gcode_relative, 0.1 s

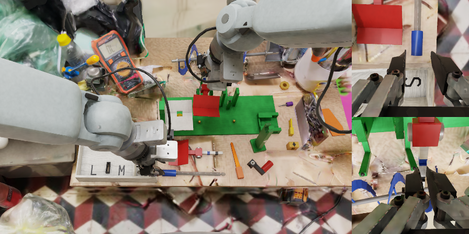R 597 -28 107, 25 17 -95, -3 99 17, 8. L 338 87 59, 1 -30 -95, -100 1 -1, 29. Camera 103 46 844, 44 1 -90, 1 -100 -1

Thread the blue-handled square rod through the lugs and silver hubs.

T1 G91 G1 X-0.3 Y0.6 Z-0.1 A0.0 B0.0 C0.0 S0.0
T2 G91 G1 X0.0 Y0.0 Z0.0 A0.0 B0.0 C0.0 S29.8
